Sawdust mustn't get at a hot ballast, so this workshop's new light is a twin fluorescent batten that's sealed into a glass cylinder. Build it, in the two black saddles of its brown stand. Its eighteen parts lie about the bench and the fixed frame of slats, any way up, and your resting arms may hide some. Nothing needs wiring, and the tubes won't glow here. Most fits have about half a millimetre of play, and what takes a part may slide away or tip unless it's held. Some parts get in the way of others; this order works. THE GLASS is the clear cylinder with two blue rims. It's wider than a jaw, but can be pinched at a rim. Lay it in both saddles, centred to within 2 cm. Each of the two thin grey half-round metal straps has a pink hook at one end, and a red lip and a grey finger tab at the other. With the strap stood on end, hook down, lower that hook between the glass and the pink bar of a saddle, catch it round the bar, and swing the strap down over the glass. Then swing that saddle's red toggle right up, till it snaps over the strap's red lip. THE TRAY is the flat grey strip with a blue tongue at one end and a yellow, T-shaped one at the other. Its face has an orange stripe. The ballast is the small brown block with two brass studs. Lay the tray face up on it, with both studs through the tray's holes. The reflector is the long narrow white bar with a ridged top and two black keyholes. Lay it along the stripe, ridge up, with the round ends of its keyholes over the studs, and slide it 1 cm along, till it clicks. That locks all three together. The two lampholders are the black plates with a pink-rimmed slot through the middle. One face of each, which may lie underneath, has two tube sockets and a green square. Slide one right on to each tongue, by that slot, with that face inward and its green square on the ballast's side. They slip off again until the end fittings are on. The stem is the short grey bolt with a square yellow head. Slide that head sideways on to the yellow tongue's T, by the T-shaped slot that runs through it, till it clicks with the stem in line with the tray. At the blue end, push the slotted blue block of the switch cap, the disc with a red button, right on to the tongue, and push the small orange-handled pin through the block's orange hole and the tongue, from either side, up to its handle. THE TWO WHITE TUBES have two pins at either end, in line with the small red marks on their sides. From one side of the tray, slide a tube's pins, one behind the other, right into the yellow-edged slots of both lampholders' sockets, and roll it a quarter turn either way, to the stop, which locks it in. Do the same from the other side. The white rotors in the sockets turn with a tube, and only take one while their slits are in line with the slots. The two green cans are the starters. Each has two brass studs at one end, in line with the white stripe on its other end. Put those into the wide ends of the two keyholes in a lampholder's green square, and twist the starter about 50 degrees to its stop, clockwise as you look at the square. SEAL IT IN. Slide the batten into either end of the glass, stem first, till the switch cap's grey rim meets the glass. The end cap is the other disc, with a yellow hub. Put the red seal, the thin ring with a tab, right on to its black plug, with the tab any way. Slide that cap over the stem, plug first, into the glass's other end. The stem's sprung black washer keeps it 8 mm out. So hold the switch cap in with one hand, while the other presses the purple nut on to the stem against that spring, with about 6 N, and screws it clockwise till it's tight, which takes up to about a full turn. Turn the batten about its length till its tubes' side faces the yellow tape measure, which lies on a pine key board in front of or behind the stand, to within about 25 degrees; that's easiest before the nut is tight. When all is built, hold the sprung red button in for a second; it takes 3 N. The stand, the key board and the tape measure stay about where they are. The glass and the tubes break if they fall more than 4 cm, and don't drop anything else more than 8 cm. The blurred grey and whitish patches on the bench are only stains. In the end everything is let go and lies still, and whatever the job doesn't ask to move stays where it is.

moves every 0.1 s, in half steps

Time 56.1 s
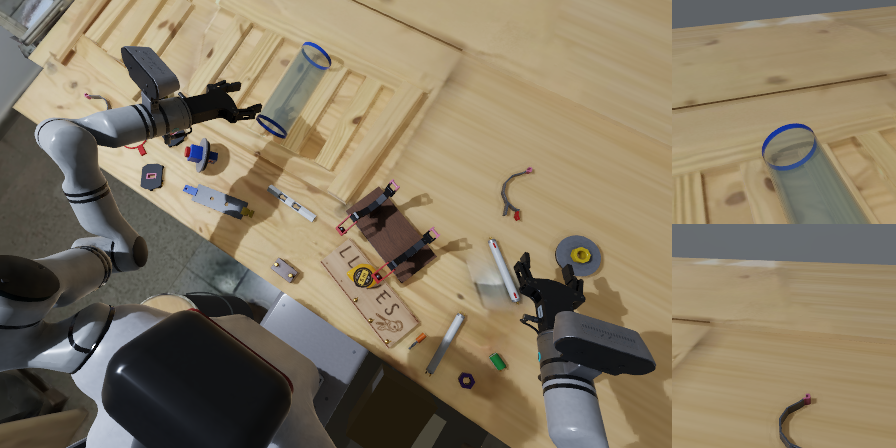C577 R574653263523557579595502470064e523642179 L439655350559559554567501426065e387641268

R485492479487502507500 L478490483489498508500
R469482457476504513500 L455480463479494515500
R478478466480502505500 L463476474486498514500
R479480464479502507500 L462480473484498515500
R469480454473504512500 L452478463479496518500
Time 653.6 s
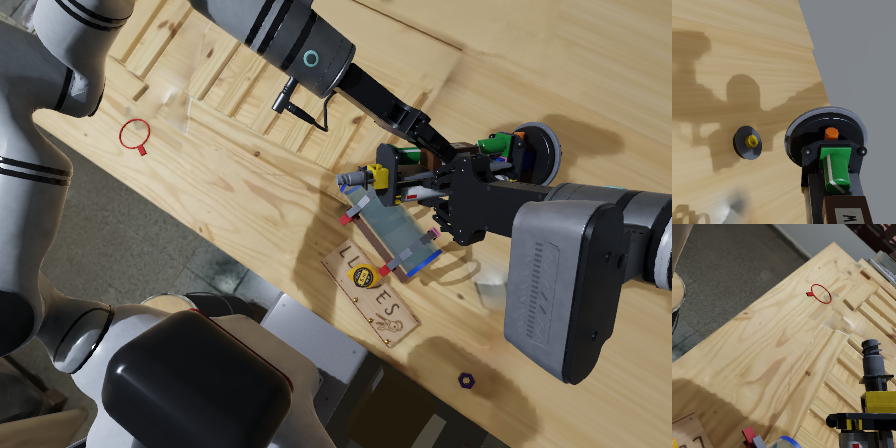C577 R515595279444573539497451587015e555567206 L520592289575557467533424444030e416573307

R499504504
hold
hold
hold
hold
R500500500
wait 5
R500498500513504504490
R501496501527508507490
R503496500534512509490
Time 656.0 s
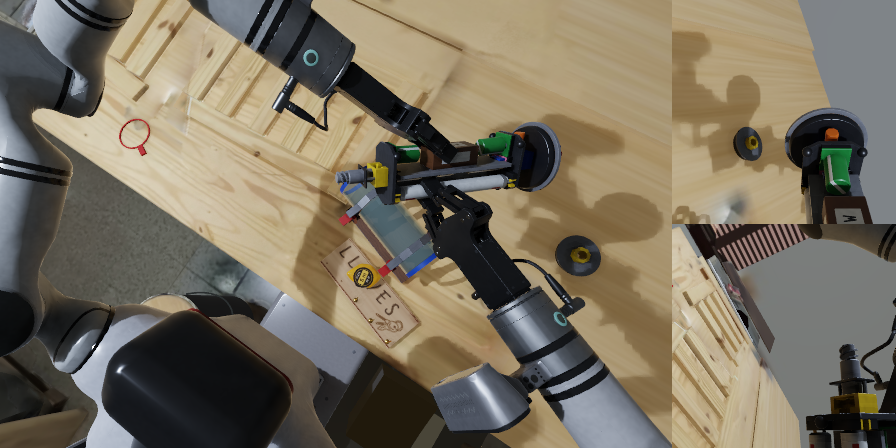C577 R515593280452516586522407530015e553612168 L520592289575557467533424444030e416573307

R503498500531512509490
R503500500517506506490
R501500501504502504490
hold
hold
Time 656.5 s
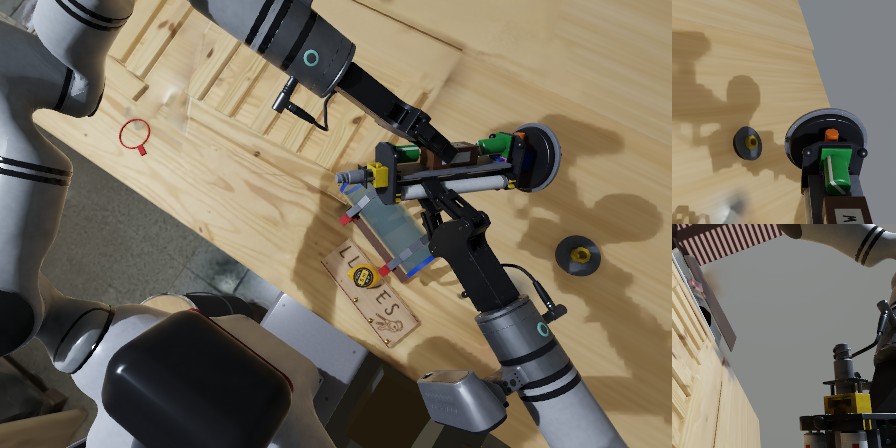C577 R515593280455505589526405519015e545623166 L521592289575557467533424444030e416573307

hold
R501500499510504502490
R501500499518506504490
R503500497521506507490
R503500497521506507490
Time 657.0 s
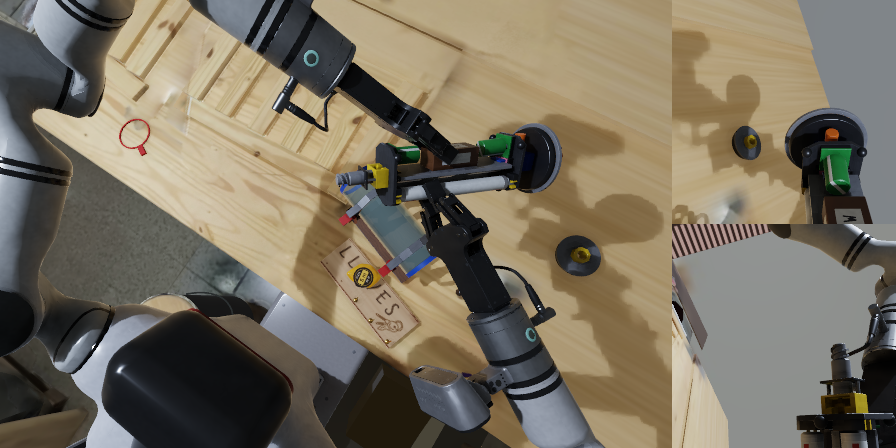C577 R516593279458493591527404505015e536631165 L521592289575557466533424444030e416573307

R501500499521508507490
R501500499521508507490
R503500497521508507490
R503500497521506510490
R501498499521506510490
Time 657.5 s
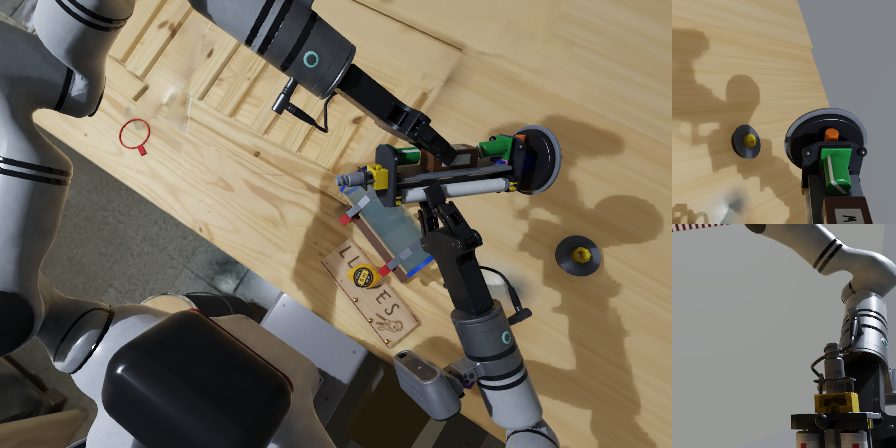C577 R516593279465472590531406483015e519642168 L520592288575557466533424444030e416573307

R501498499521506507490 L501500504
R501498499521506507490 L500500503
R501498499521506507490e455510508 L500500503
R500498500521506507490e463506505 L499502504
R503500500521506507490 L499502504
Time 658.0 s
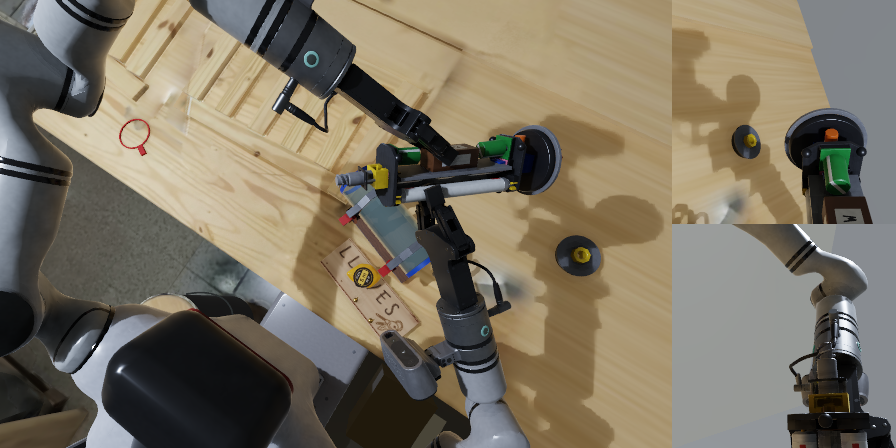C577 R516592279471456585533412465015e506646172 L521592288575557466533424444030e416573307

R501500499523506509490
R501498499523506509490
R501496499521506507490e497500500
R503498497521506507490
R504500496521504507490
